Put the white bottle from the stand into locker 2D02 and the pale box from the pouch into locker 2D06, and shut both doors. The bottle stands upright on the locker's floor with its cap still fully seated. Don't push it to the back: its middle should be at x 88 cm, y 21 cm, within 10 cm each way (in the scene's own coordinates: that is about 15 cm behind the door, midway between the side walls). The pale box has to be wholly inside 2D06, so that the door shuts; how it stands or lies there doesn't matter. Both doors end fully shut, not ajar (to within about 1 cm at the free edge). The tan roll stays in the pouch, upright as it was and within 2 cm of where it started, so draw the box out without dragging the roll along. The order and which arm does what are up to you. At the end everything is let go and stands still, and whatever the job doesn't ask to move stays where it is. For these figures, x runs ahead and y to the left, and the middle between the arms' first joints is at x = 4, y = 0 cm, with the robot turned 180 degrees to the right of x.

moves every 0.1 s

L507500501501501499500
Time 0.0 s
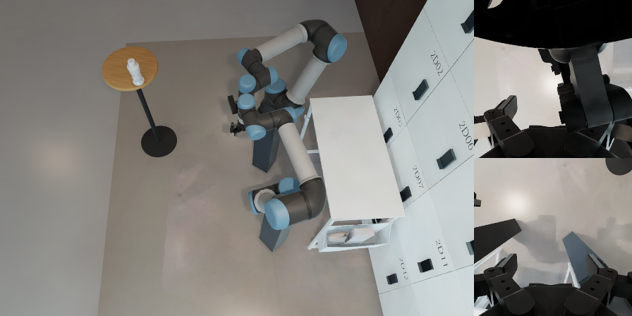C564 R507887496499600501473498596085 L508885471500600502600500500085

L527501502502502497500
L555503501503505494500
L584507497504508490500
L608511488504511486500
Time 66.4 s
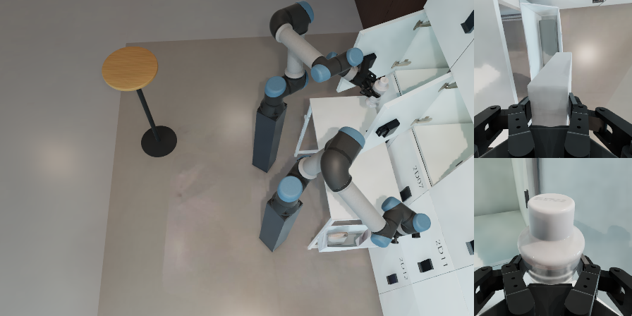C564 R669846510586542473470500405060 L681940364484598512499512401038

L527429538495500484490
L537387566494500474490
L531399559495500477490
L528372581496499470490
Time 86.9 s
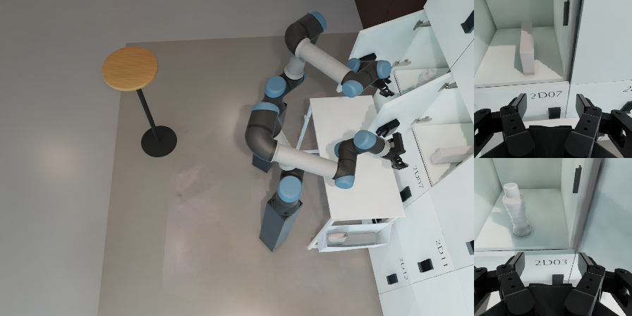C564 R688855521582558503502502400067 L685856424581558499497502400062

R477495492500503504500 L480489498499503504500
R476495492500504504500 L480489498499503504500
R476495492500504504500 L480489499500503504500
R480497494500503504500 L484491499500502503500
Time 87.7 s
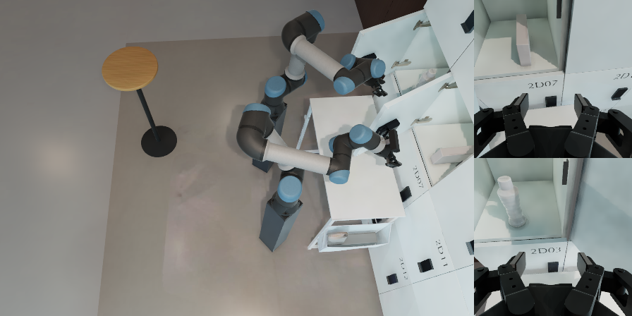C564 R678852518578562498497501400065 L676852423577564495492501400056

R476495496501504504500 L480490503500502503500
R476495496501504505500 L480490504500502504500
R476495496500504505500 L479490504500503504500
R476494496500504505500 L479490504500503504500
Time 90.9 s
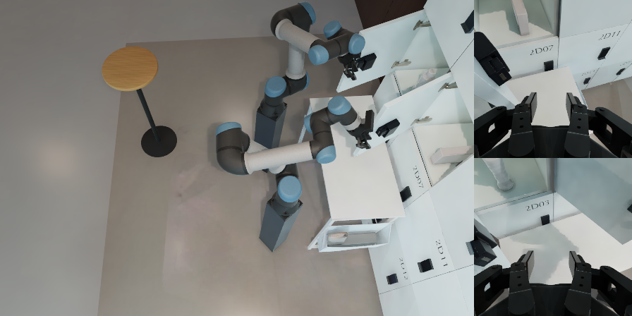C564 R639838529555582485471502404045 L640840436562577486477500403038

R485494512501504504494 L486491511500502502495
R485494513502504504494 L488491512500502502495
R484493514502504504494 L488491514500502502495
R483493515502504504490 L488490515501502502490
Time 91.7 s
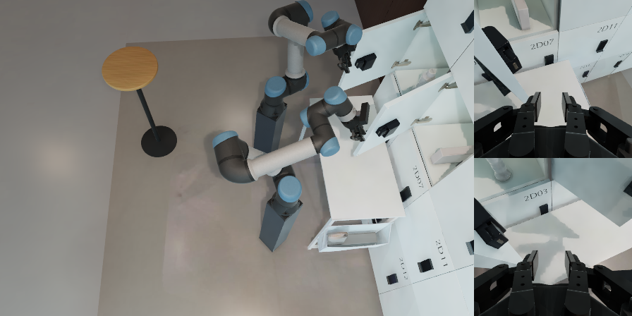C564 R631834535548586483464502407035 L634836442559579484473500404028

R486494513501504504500 L491492514500502501505
R487494514501504503500 L495492515
R488494516501504503500 L499492516500502500500
R488493518501503503500 L501491518
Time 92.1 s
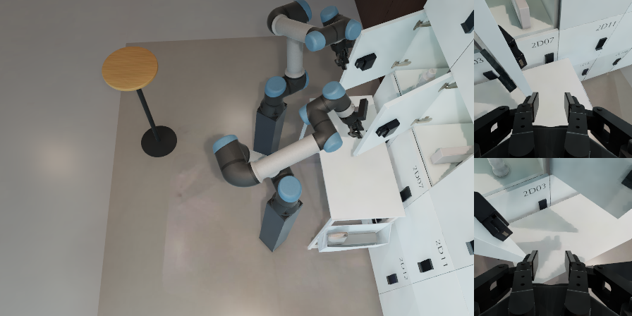C564 R628833538545587482461501408035 L632835445558579483472500404034

R488493519501503503500 L503491520500502500500
R488492520501503503500 L504490521500502500500
R488492520501504503500 L504490521500502500500
R490494516501503503500 L504492517
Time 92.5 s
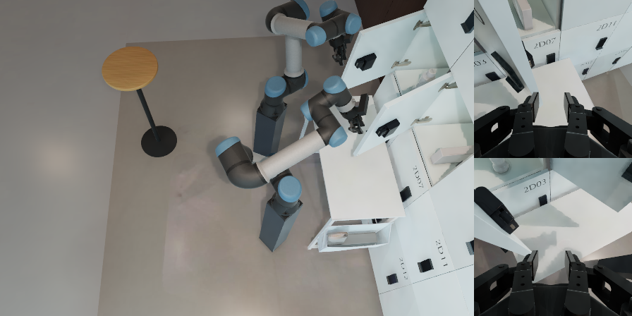C564 R625831543543589482458501409035 L633833450558580482470500405033

R493494517 L506493517500502499500
R496495518500502501500 L509494516
R499495521 L511494517499502498500
R501495522499501499500 L513493518
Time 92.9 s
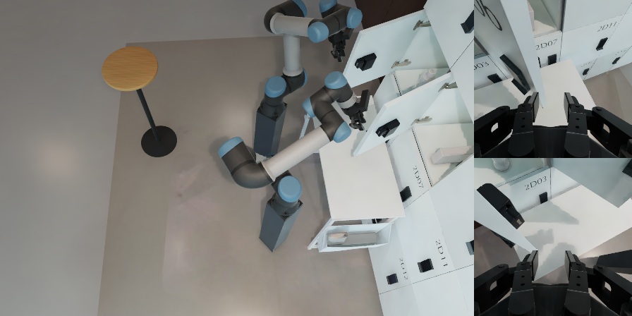C564 R624829548541589481457501410035 L635832453558579480468500405033

R502494523 L514493518499502498500
R502494524499501499500 L514493519499502497500
R501495518 L511494515
R505497517499500498496 L512494515
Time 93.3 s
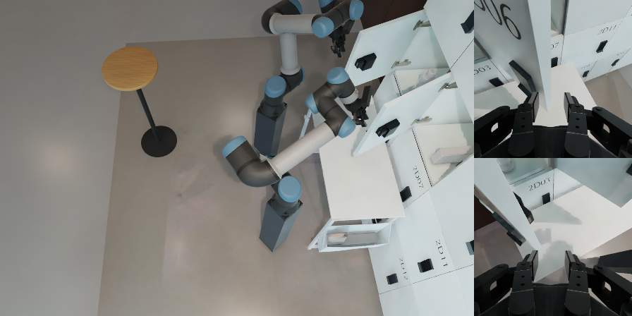C564 R624828553542588480456500410035 L638831457559578478466499406033

R509498515499500497500 L513494515
R513499515498499496500 L514493515500501498500
R516499516498499496490 L515493516
R517500517498498495500 L516493517500501497500
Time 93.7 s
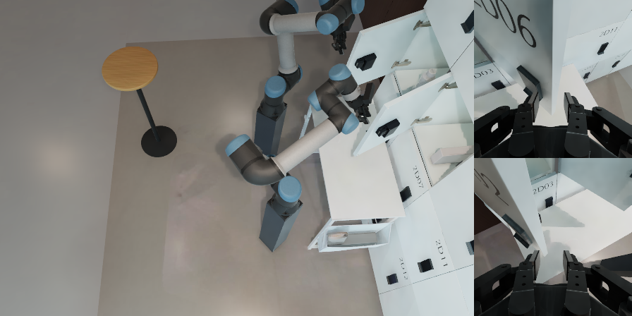C564 R626827557545587479457500410031 L641830460559577478466499406033

R518500517498498495500 L516493517500501497500
R518500518498498495500 L517493517500501497500
R519500518498498495504 L517493517500501497500
R515500514498499496506 L513494514
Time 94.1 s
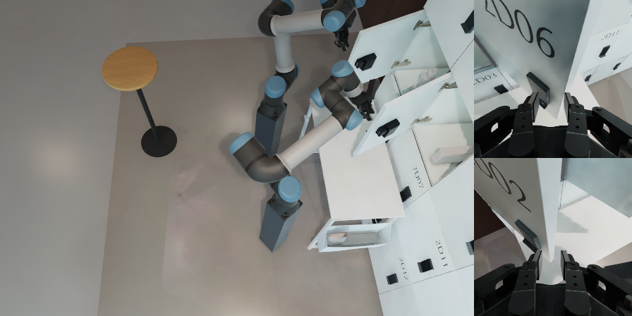C564 R630827561549584478458501409025 L645828464561576477465500406033

R516500513498498496506 L514494510499501498500
R517500513498498496506 L516495507499501498500
R518500514498498496500 L518495504499501497500
R520500514498498495500 L520495502499502497500
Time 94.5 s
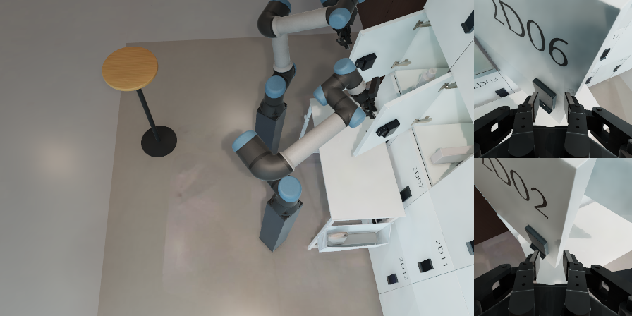C564 R634827564552582477459500409030 L648828465561575476464499407033

R516500512498499496500 L517495501500501497500
R518501507498499496500 L516496496
R519501503498499496500 L516497492500501498500
R522501500498499496500 L516497489
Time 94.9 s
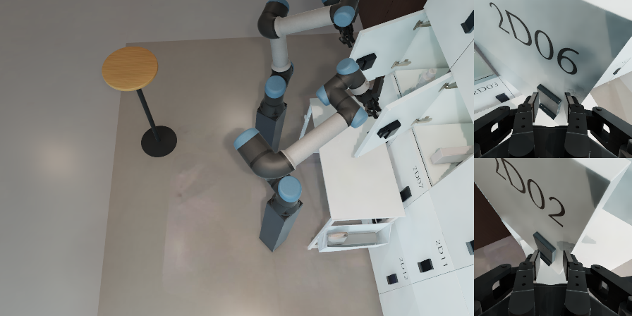C564 R638826567556580476461500408030 L652827464563574475463500407033

R523501498498499496500 L517498487499501498500
R522501493498499496500 L517499486
R521501489498500497500 L517499485499501498500
R519501485 L516500485
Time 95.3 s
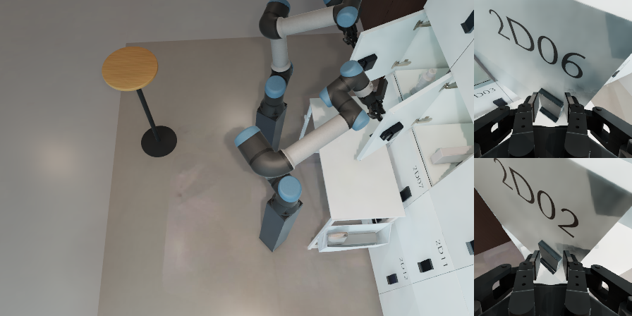C564 R643826565559577475461500408030 L656826461563573474462499407033

R518501482499501498500 L516500484500501498500
R517501481 L516500484
R517501480499501498500 L516500484500501498500
R517501480 L516499484
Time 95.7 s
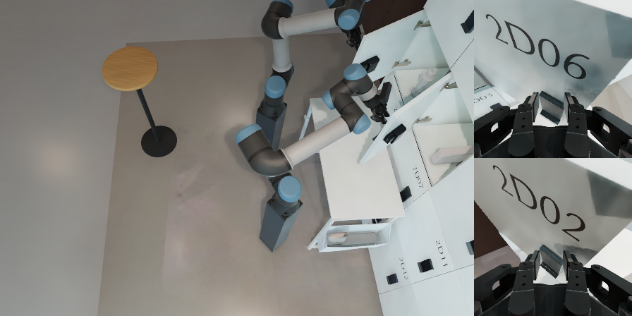C564 R647826561560576474461500408030 L660827457564572473462500408033

R517502479499501498500 L516499484499501498500
R514502483 L513499487
R515502483 L514500488499501498500
R516502484499501498500 L515500489
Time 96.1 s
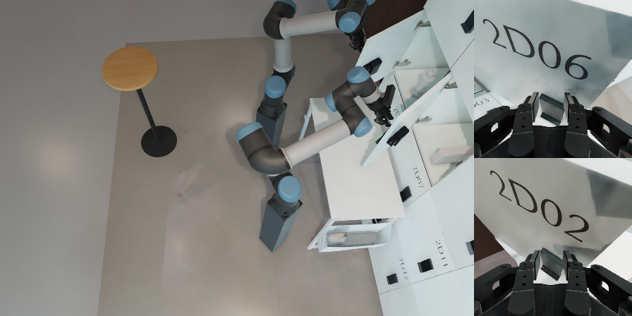C564 R650826557561575473460500408030 L663826454565571472461499408033

R517502483 L516500488500501498500
R518501482 L518500488500501498500
R519501481499501498500 L518500487499502498500
R519501481 L519500487
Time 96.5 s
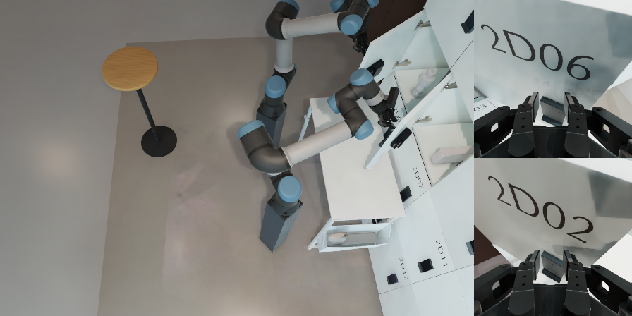C564 R654826553562573472459500409030 L667826451566570471460500408033

R519502481499501498500 L519500487499502498500
R519502481 L519501487
R516502484 L516501490
R516502485500501498500 L516501490499501498500
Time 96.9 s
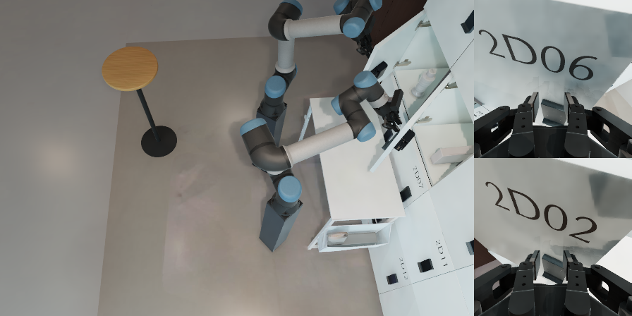C564 R658826549563572471459500409030 L671826447566568470459500409033

R517502486 L517501491
R519502486499501498500 L519501491
R521502485 L520501490499501498500
R522502485499501498500 L521501490
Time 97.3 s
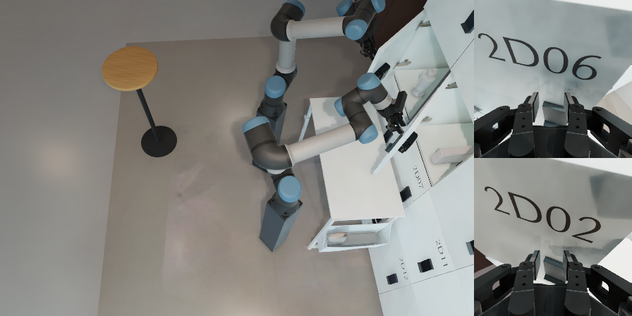C564 R662826546564571470458500409030 L674826445567567469458500409033

R522502484499501498500 L521500490499501497500
R522502484499502497500 L521500490
R522502484499502497500 L521500490
R518502487 L518501492
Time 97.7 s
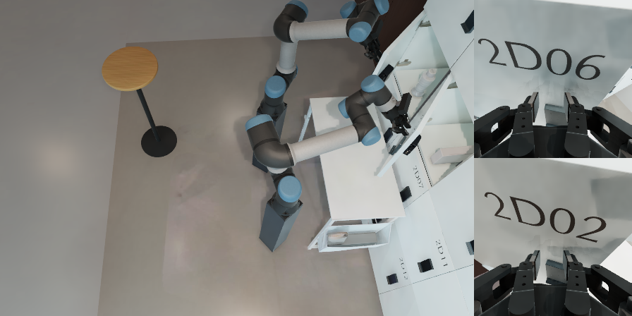C564 R667826542565569469457500410030 L679826442568566468457500410033

R518502488 L518501493499501498500
R519502488499501498500 L519500493
R521502488 L520500493499502498500
R522502488499501498500 L521499493499502498500
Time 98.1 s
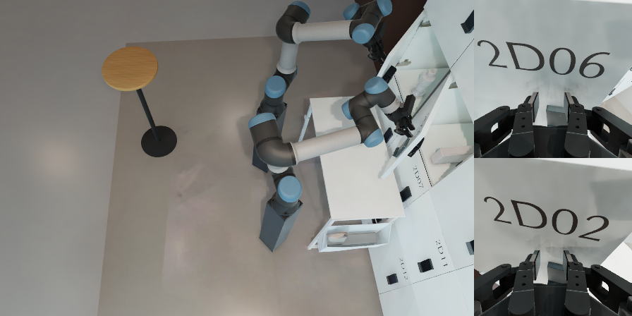C564 R672826540566567468457500410030 L683827441568565467457499410033

R523502488499502498500 L522499493499502497500
R524502489 L523498493499501497500
R524502489499502498500 L523498493499501497500
R525502489 L523498493499501497500
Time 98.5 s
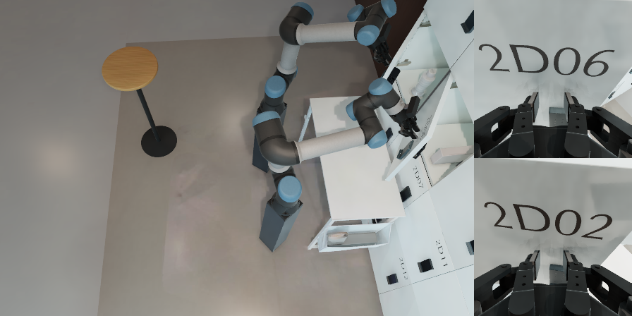C564 R677826537567566466455500411030 L688827439569563465456499410033

R520502491 L519498494
R521502492499501498500 L519498495
R521502493 L520498496499501498500
R523502494499501497500 L521498497499502498500
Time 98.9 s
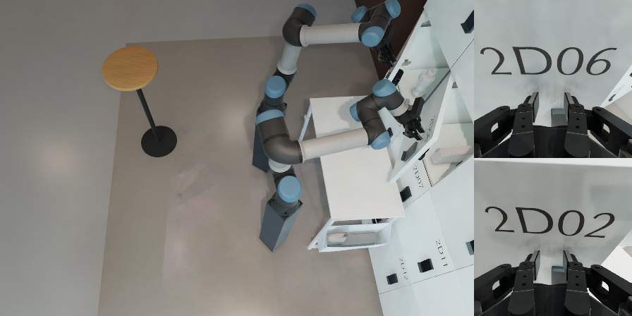C564 R682826535568565465455500411030 L692827437570562464455499411033

R524502494499501497500 L523498497499502497500
R525502494499501497500 L523498497499502497500
R526503494498502497500 L524498497499502497500
R526503494498502498500 L524498496499501497500
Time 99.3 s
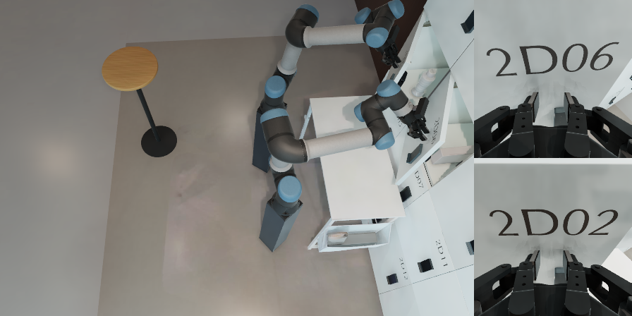C564 R687825533569562464454500411030 L698827437570560463453499411033

R526503494498502498500 L524498496499501497500
R522503495 L520498497
R522502496499501498500 L520498498499501497500
R522502497 L520498499499502497500
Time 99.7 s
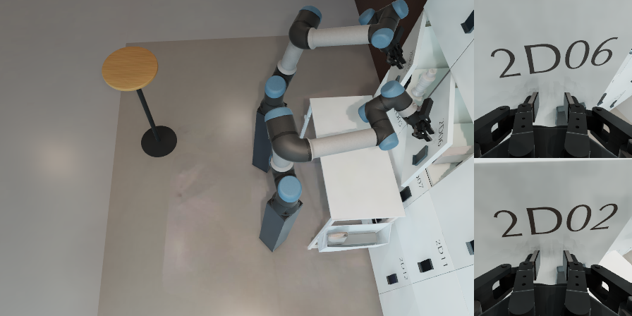C564 R692825532570560462452500412030 L702827436571559462453500412033

R524502498499501498500 L522498500499502497500
R525503499499501497500 L523498500499502497500
R526503499499502497500 L523498501499502497500
R527503499499502497500 L524498501499502497500
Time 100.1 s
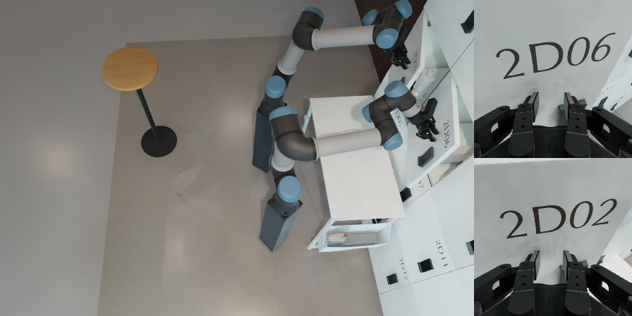C564 R698825532571558461452500413030 L707827436572557460451500413033

R527503499498502497500 L524498502499501497500
R527503499498501497500 L524498502499501497500
R522503500 L520498502
R522503501499501498500 L519498503499501498500
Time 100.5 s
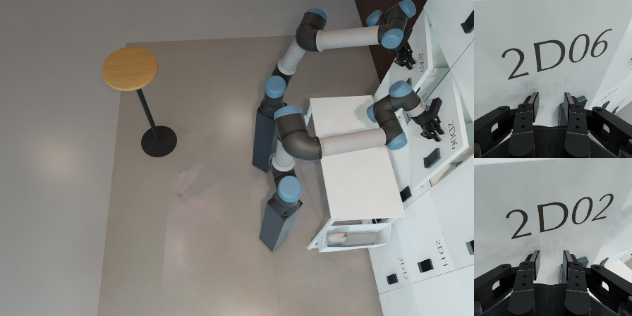C564 R704825531572556459451500413030 L712826436572555459450500413033

R523503502499501498500 L519499503499501498500
R524503503499502498500 L520499504498501497500
R525503503499502498500 L521499505498501497500
R526503503498502497500 L521498506498501497500
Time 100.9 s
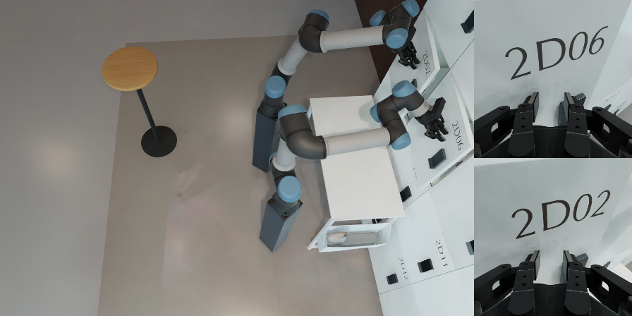C564 R708825532573554458450500414030 L716826436573554457450500414033

R527503504498502497500 L522498506499501497500
R527503504498501497500 L522498506499501497500
R524503504 L519499506
R520503503 L517499506499501498500
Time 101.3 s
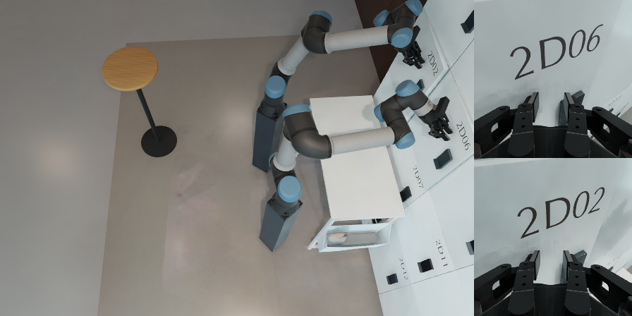C564 R715825532574551456448500414030 L722826436573551456448500414033

R518503503499501499500 L515499506
R513503502 L511499505
R509504502 L507499504
R501501501 L500496503
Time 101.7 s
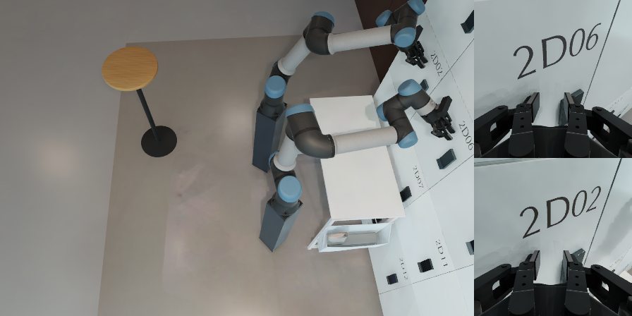C564 R717825533574550455448500415030 L724826437573551455448499415033

R494499500 L494494503
R490497500 L489492502
R487495500 L486491502
R486495499 L485491502
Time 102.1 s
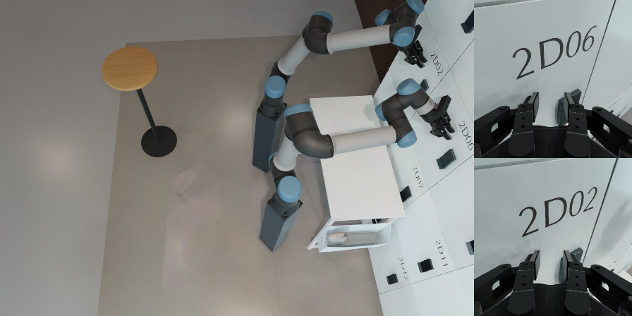C564 R716824533574550455448500415030 L722825437573551455448499415033

R486495499 L485492502
R487496499 L486493502
R487496499 L487493502
R488497499 L489494502
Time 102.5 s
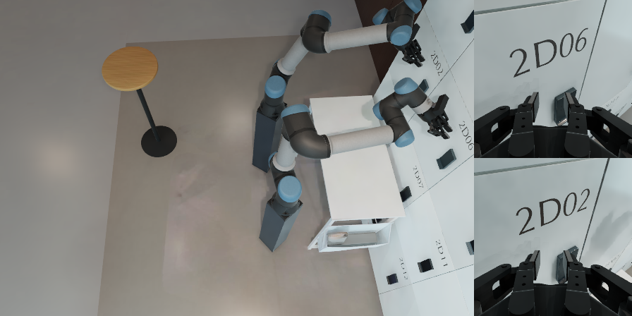C564 R713822533574550455448500415030 L719823437573550455448499415033

R489497499 L490495502
R491497499 L491495502
R492498499 L491496502
R492498499 L492496502
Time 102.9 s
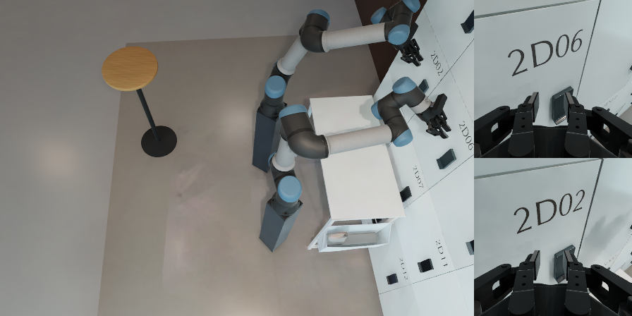C564 R710821533574550455448500415030 L717822437573550455448499415033

R493499499 L493497502
R493499499 L493497502
R495500499 L495498502
R495500499 L495498502
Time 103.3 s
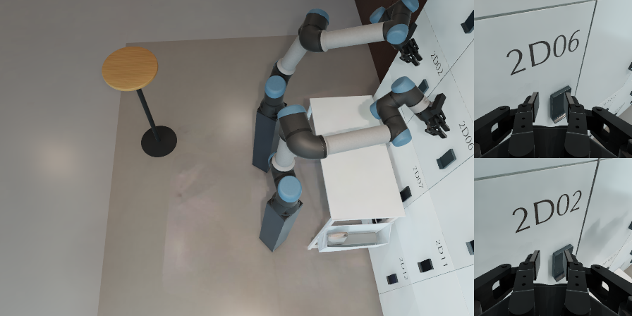C564 R709821533574550455448500415030 L715821437573550455448499415033

R496500499 L496498503
R496500499 L496498503
R496500499 L496498503
R496500499 L496498502
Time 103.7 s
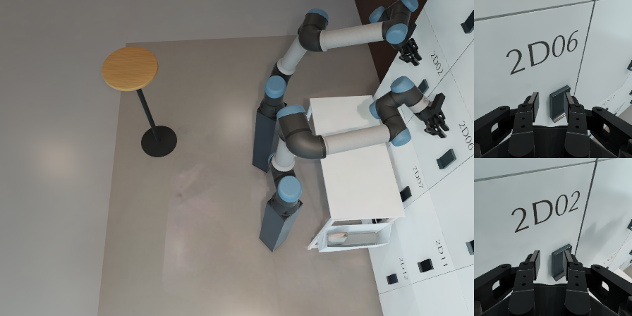C564 R708820533574550455448500415030 L714821437573550455448499415033

R496500500 L496498502
R496500500 L495498502
R496500500 L495498502
R495500499 L495498502
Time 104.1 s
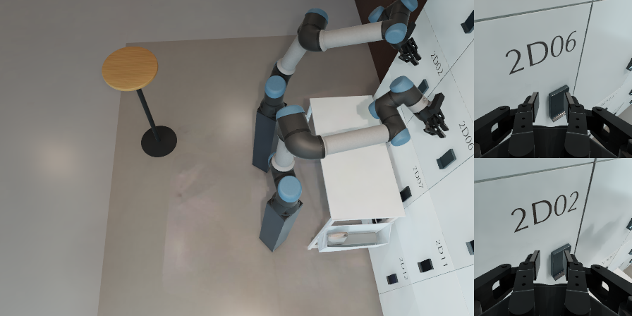C564 R707820533574550455448500415030 L714820436573550455448499415033

R495500499 L496498502
R495500499 L496498503
R497501499 L497498503
R498501499 L497499503
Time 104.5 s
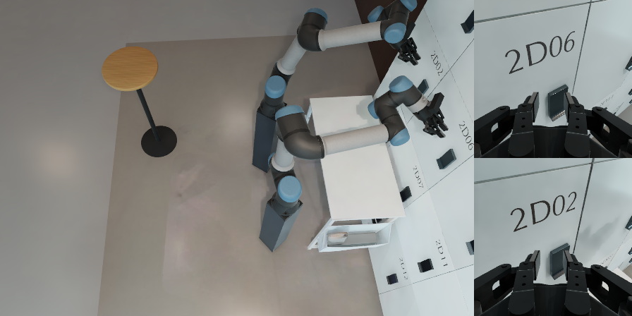C564 R706819532574550455448500415030 L713820436573550455448499415033

R499502499 L498499503
R499502500 L499500502
R499502500 L499500502
L499500502
L499500502
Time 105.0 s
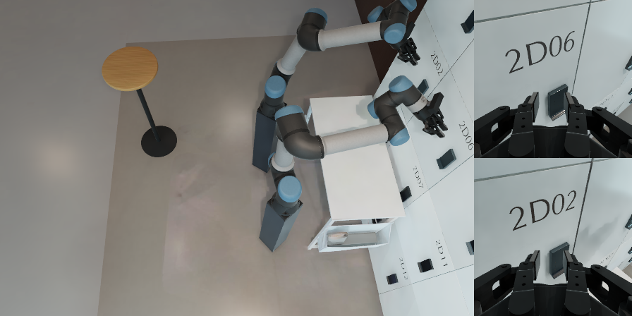C564 R706820532574550455448500415030 L712820437574550455448499415033

L500500502
hold
hold
hold
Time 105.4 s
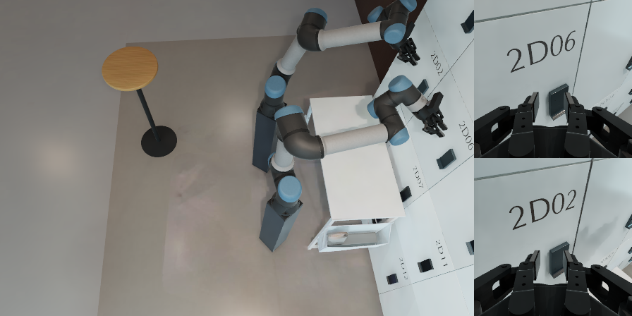C564 R706820532574550455448500415030 L712820437574550455448500415033

hold
hold
hold
hold
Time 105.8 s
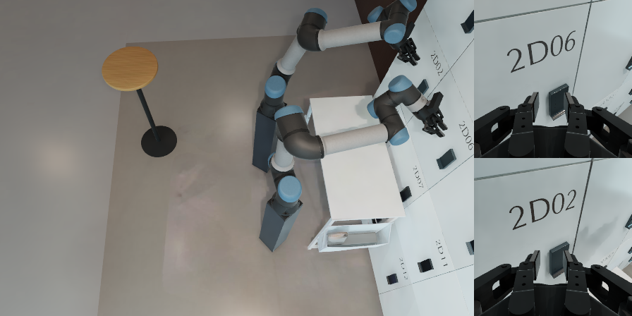C564 R706820532574550455448500415030 L712820437574550455448500415033

hold
hold
hold
hold
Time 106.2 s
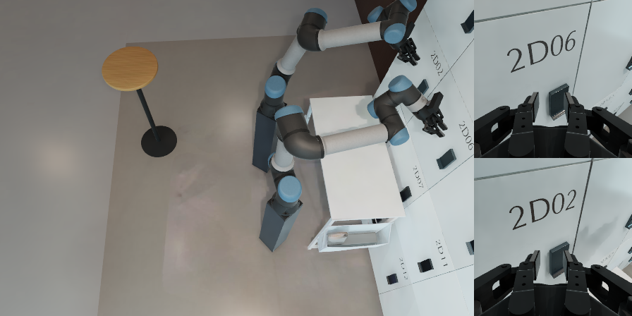C564 R706820532574550455448500415030 L712820437574550455448500415033

hold
hold
hold
hold
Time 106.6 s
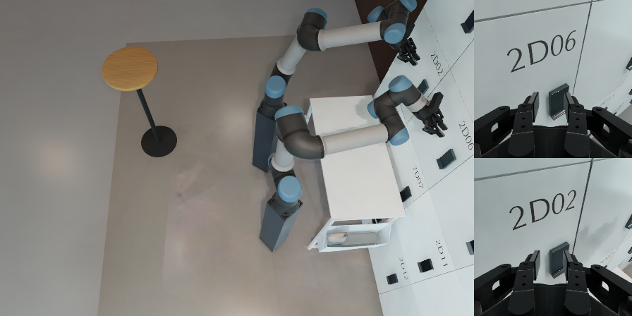C564 R706820532574550455448500415030 L712820437574550455448500415033

done
